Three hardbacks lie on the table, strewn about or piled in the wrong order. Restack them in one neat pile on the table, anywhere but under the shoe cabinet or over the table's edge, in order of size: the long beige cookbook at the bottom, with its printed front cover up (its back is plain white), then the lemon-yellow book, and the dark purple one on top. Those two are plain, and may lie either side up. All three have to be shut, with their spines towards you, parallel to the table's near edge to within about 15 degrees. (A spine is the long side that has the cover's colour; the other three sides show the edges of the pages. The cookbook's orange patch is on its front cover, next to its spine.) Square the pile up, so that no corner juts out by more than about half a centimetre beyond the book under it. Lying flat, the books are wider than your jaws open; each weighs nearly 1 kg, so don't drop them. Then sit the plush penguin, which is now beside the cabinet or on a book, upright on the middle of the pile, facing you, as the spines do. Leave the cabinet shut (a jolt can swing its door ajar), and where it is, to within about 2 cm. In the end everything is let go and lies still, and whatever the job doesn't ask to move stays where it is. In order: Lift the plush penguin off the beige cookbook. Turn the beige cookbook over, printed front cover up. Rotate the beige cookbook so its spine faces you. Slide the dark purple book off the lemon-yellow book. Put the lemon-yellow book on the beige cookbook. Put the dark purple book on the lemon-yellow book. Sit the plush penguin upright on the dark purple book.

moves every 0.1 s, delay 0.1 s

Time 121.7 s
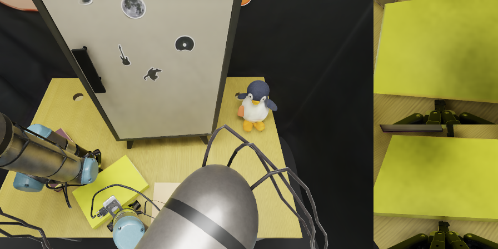C558 R436722295468589534573500568000 L407720336532595501429524434000

R498500504 L502500495
R498500503 L502500496
R498500503 L502500496
R498500503 L502501496
R498499503 L502501497
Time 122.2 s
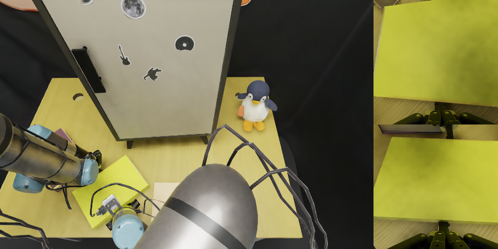C558 R436722296468588534573500568000 L408720335532595501429524434000

R499499503 L502501497
R499498503 L502501497
R499498503 L501501496
R499498502 L501501496
R499498502 L501501497
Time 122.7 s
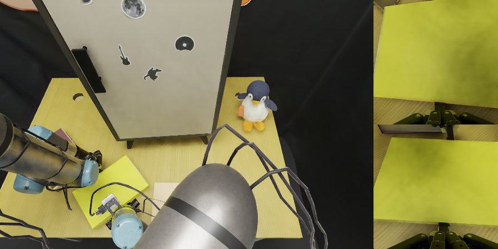C558 R435722297468589534573500568000 L408720335532595501429525434000

R499497502 L501501497
R499497502 L501501497
R499497502 L501501497
R499497502 L501501497
R499497502 L501501497
R499497502 L501501497
R499496503 L501501496
R498496503 L501500496
R498495504 L501500496
R498494504 L501499496
R498486504 L501493496
R498479504 L501486496
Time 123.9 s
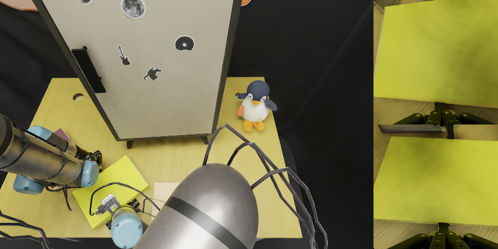C558 R435722297469589533573500568000 L408720335532595502429525434000

R497472504 L501479496
R498467504 L501474496
R498465504 L501471496
R498463504 L501470495
R500467503 L502474495
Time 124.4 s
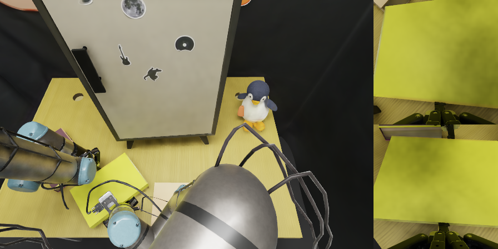C558 R435715297469589533573500568000 L408713335531595502429525434000

R501471503 L504478495
R507478502 L510485494
R512484501 L515491493
R514489500 L517495492
R517492500 L520498492
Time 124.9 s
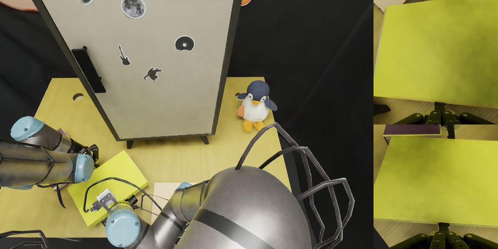C558 R437709296469589533573500568000 L410707335531595502429525434000

R518493499502501501500 L521500492
R516494500 L520500493
R517494499 L521501492499501500500
R518494499502502501500 L522501492
R517494499 L521501493
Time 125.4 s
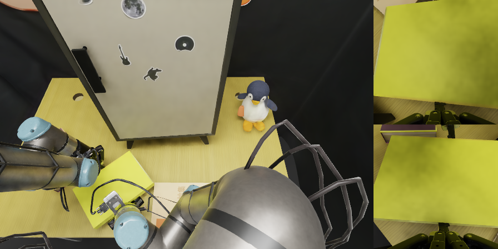C558 R442708295469589533574500568000 L415706334532595502429525434000

R518494499 L522501493499502500500
R518494499501502502500 L523501493
R517495499501502502500 L521501493
R517495499501503502500 L522501493499502500500
R517495499501503501500 L523501493
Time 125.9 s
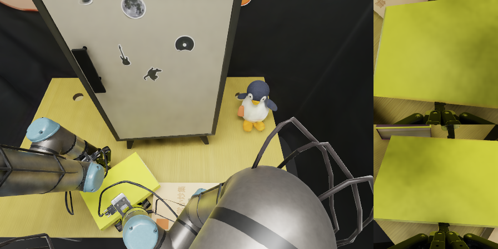C558 R448708293470589534575500567000 L422706332531595501428524435000

R516495499501503501500 L522501493499502500500
R517495499501503501500 L522501493499503500500
R517495499501503501500 L523501493499503500500
R516494499501503501500 L522501493499503500500
R516494499502503501500 L522501493499503500500
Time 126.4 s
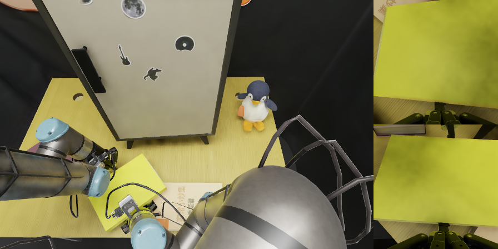C558 R454708292471589534576500565000 L429706331531595500426524437000

R516494498502504501500 L523501493499503500500
R514495499502503501500 L521501494499503500500
R515495499502504501500 L522501494499503499500
R515495499501504502500 L522501494499504499500
R514495499501504502500 L520502494499503499500
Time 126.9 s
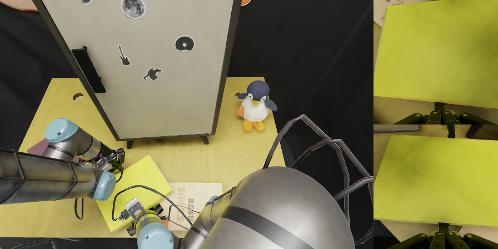C558 R459708290472589536578500562000 L435706331531595499424524440000

R515495498501504501500 L522502494499504500500
R515495498501504501500 L522502493499504500500
R514495498501504501500 L521502494499504500500
R514495499501504501500 L521502494499504500500
R515495498502505501500 L522502494499504500500
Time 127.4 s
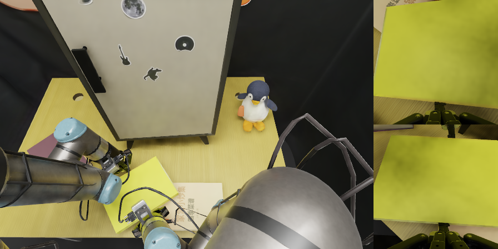C558 R463708289473589536580500560000 L441706330531595498422525442000

R513495499502505501500 L521502494499504500500
R514495499502505501500 L522501494499504500500
R514495498502505501500 L523501495499505500500
R512495499501505501500 L521501495499505500500
R513495498501505501500 L522502495499505500500
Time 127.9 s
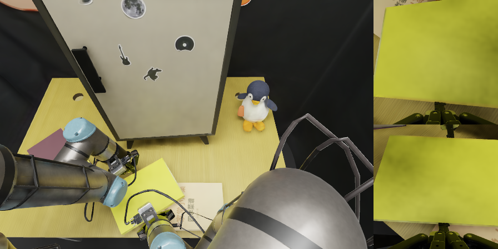C558 R469708287475589538583500555000 L448706329531595497419525446000

R513495498501505502500 L522502494499505500500
R512495498502505502500 L521502494499505500500
R513495498502505501500 L522502495499505500500
R513495499502506501500 L523501495499505500500
R512495499502506501500 L522501495499505500500
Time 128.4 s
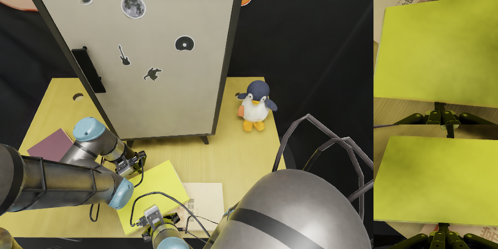C558 R473708285477589539586500551000 L454706328531595495417525450000

R512495498501506501500 L522501495499505500500
R512495498501506501500 L523502494499506500500
R511495498501506501500 L521502494499506500500
R512496498501506501500 L522502494499506500500
R512496498502506501500 L523502494499506500500
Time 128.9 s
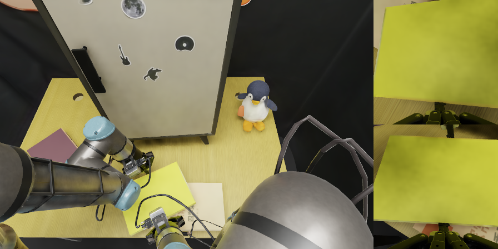C558 R477708284479589540589500546000 L461706328531595494414525455000

R510496499502506501500 L521502495499506500500
R511495499502506501500 L521502495499506500500
R511496498502506501500 L522502495499506500500
R510496499501506501500 L520501494499506500500
R510495498501506501500 L521501494499506500500
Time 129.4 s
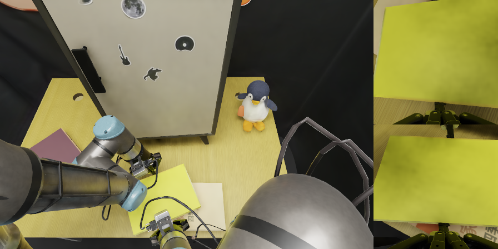C558 R481708282482589542591500541000 L467706327530595492412525460000

R510496498501507501500 L522501494499506500500
R510496499502506501500 L520502494499506500500
R510496499502507501500 L521502494498506500500
R511496499502507501500 L522502494498507500500
R509496499501507501500 L520502494498506500500
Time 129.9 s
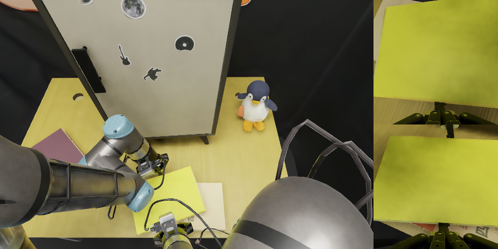C558 R484708281484589543594500535000 L474706326530595490409525466000

R510496499501507501500 L521501494499507500500
R510496499501507501500 L522501494499507500500
R510496499501507501500 L521501494499507500500
R510496499501507500500 L521502494499507500500
R510496499502507500500 L522502494499507500500
